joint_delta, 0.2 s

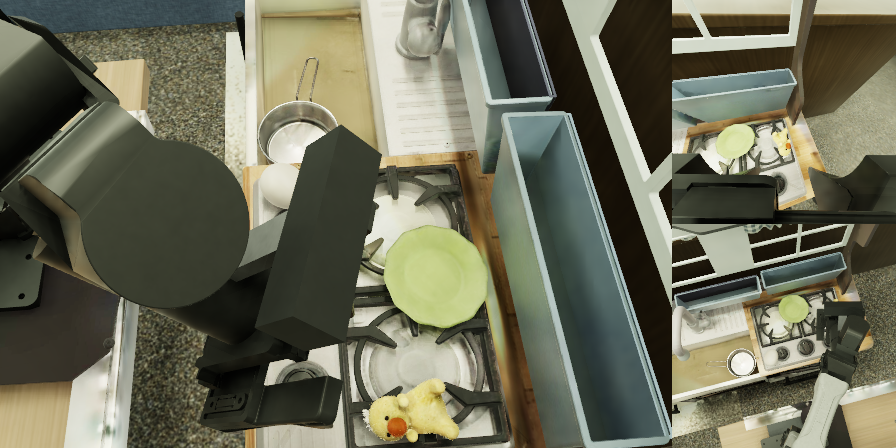R joints -39 77 53 -18 -15 -19, 298 -204 139, 72 -25 -65, -27 -96 8, 73. Camera 303 -299 524, 2 45 -89, 100 -8 -1

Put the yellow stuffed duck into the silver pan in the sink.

R485529479513488482500
